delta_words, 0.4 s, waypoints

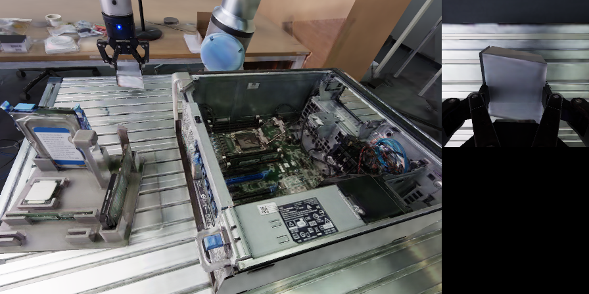R -250 366 645, 0 100 1, 96 0 28, 65. Camera 418, 9 72 69, 99 -12 0

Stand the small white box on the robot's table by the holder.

R right 2 down 7 tipaway 0 close 40
